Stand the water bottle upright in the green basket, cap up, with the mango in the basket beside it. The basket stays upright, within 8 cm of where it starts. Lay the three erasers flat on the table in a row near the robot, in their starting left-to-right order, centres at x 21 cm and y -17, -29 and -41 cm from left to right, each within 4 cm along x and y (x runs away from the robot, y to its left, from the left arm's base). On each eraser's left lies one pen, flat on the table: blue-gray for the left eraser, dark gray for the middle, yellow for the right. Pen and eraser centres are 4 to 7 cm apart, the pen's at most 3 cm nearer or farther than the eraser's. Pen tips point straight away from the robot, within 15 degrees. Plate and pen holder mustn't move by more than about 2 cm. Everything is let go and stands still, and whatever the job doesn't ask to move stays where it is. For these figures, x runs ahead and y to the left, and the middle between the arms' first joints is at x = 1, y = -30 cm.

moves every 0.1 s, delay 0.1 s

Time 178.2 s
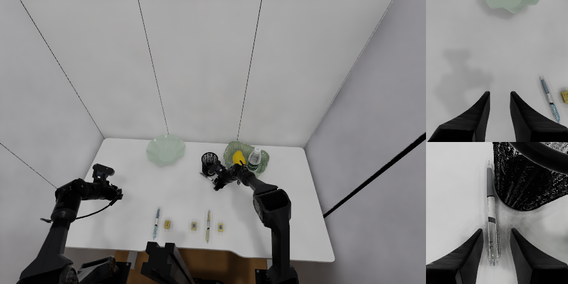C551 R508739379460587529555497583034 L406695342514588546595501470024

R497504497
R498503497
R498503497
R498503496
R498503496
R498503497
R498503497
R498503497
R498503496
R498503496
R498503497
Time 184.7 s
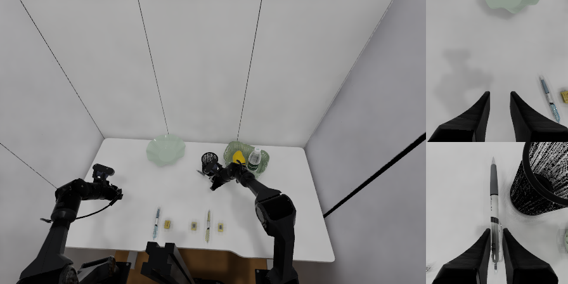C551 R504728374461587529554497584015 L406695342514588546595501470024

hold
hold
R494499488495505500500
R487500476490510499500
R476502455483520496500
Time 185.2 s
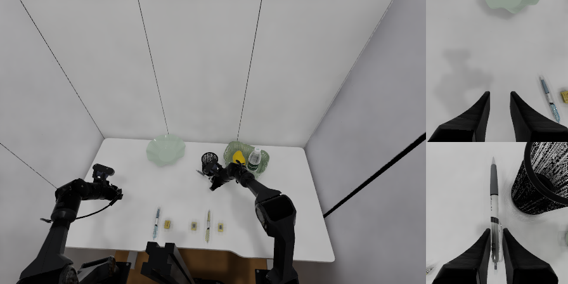C551 R504727373461587529555498583015 L406695342514588546595501470024

R469504440479528492500
R465504430481534489500
R465504427486537486500
R466504428496538487500
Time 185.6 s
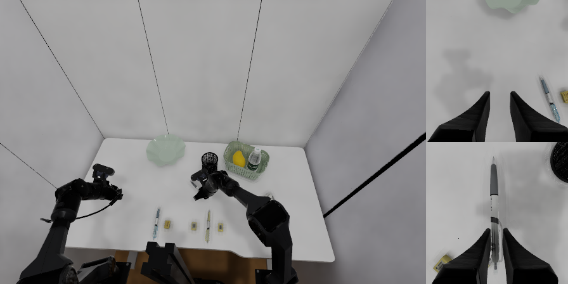C551 R491728353477596518579508561015 L406695342514588546595501470024

R466504429504539488500
R466502435513537494500
R469502439518534498500
R473511451520528502500
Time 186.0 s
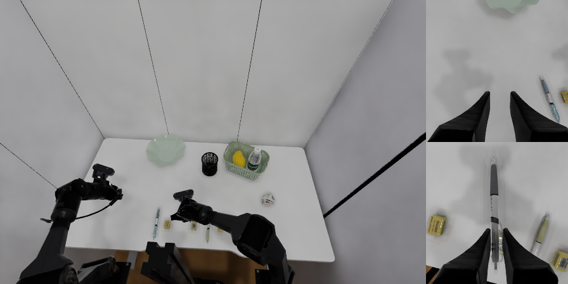C551 R478727329497596529597495526015 L406695342514588546595501470024

R478520460519524505500
R485529478514516504500
R494535493509510503500
R501532503505505500500
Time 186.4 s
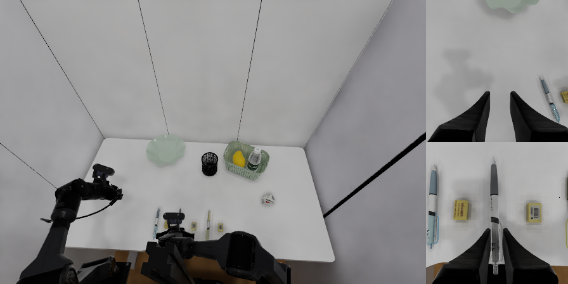C551 R469732315502588547600497501015 L406695342514588546595501470024

R501527505
R500517503
R500511502
R501507501
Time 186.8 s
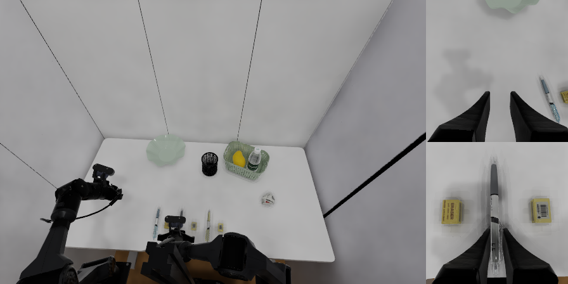C551 R469739316503587550600498498015 L406695342514588546595501470024

R502507501
R502507501
R502507501
R502507501
R502507501
R502507501
R501506501
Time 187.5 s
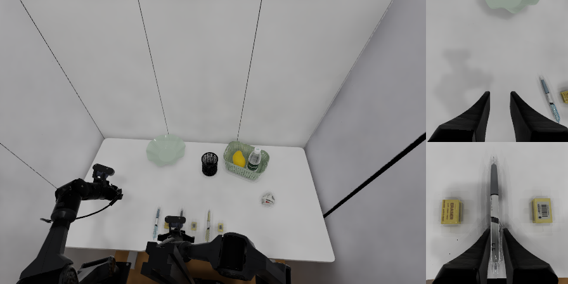C551 R469739316503587550600497498015 L406695342514588546595501470024

R501503501
hold
hold
hold
R500500501500500500514
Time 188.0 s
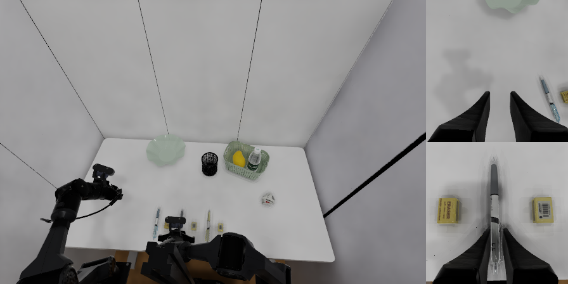C551 R470740316504587550600497499015 L406695342514588546595501470024

R500500501500500500511
R500500501499500500506
hold
hold
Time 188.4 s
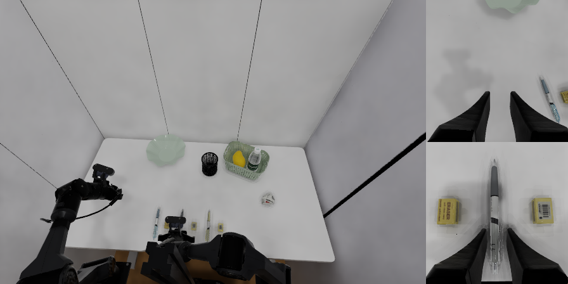C551 R470740316504587550600497498025 L406695342514588546595501470024

hold
R500490497
R500479495500500500500
R508460498
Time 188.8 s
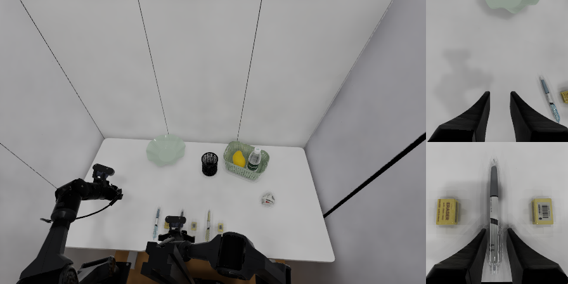C551 R470740316504587549600496499025 L406695342514588546595501470024

R515443501501500499500
R527439507
R537442512
R539454515
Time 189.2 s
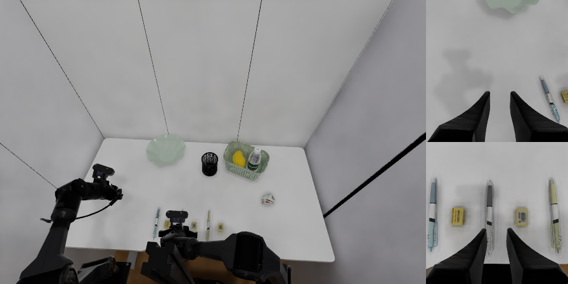C551 R474723317503587550600497500025 L406695342514588546595501470024

R537463514
R528473510500501499500
R522480507
R514488503
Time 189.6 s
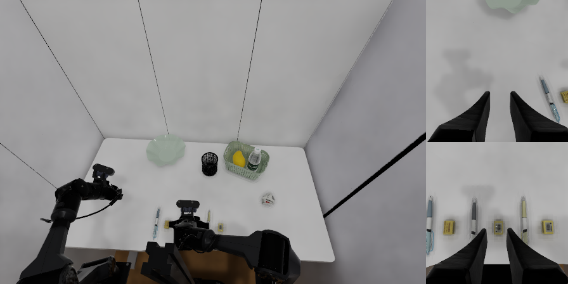C551 R484711322503587550600497499025 L406695342514588546595501470024

R508493500
R505496499
R504497499
R504497499
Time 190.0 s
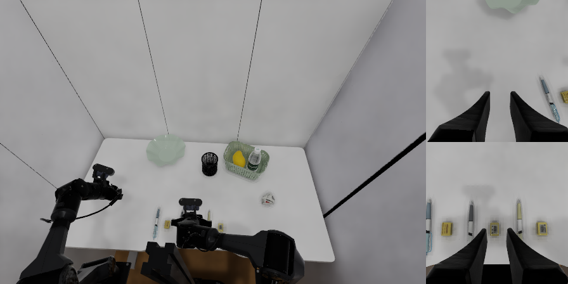C551 R486710322503587550600496500025 L406695342514588546595501470024

R504497499
R504497499
R504497499
R504497499
R503497499
R502498499
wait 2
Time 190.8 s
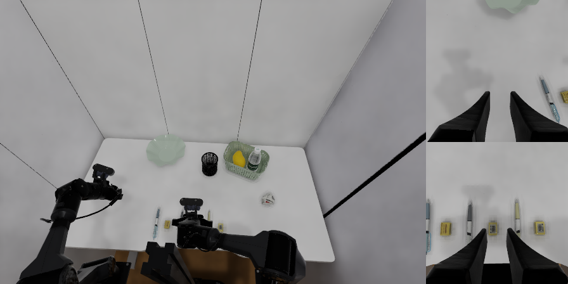C551 R487709322504587550600496499025 L406695342514588546595501470024

hold
hold
hold
hold
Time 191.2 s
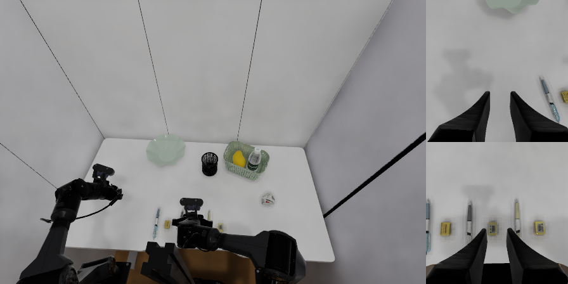C551 R487709322504587550600496499025 L406695342514588546595501470024

hold
hold
hold
hold
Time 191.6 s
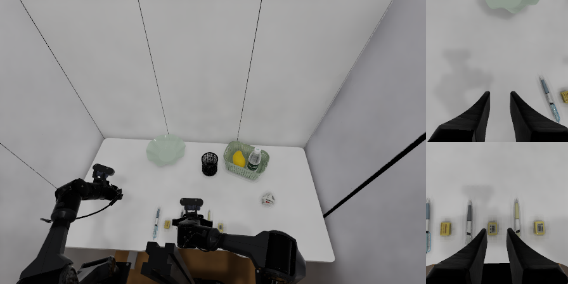C551 R487709322504587550600496499025 L406695342514588546595501470024

hold
hold
hold
hold
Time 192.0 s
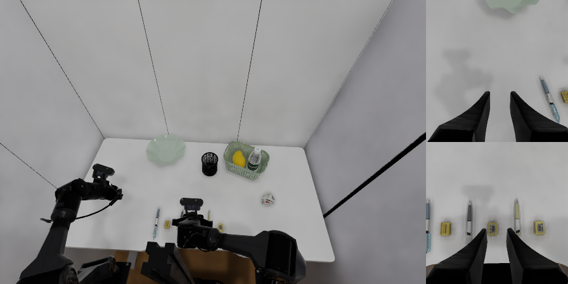C551 R487709322504587550600496499025 L406695342514588546595501470024

done
